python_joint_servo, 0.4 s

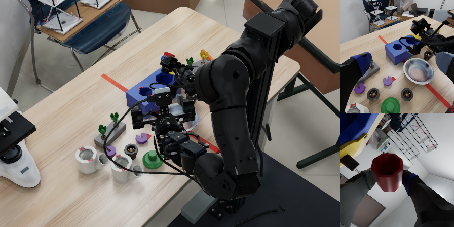R joints 27 8 -70 54 -66 14 -62, 389 -100 136, 93 -34 -16, 35 64 69, 38. L joints 43 -33 -9 120 -22 -25 -10, 215 128 239, 79 -59 -20, -59 -80 2, 100. Camera -372 735 1126, 45 -50 -74, -74 -67 0
right.servo_j([0.474, 0.145, -1.227, 0.940, -1.151, 0.247, -1.085])
right.gripper.move(0.038)
left.servo_j([0.746, -0.572, -0.158, 2.087, -0.376, -0.441, -0.167])
left.gripper.move(0.100)

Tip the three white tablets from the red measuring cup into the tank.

right.servo_j([0.464, 0.175, -1.203, 1.002, -1.128, 0.242, -1.054])
right.gripper.move(0.000)
